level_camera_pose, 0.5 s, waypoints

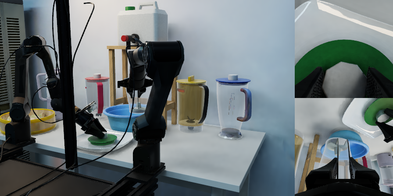R -51 207 1185, -9 70 71, -99 -1 -12, 23. L -192 375 1208, 80 60 -5, -7 0 -100, 40. Camera 421, 0 18 98, 100 1 0
R487552546491570571401499488023 L452594552580560495493500400040

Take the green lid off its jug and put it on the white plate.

R485551555490571570401499487000 L452594552580560495493500400066
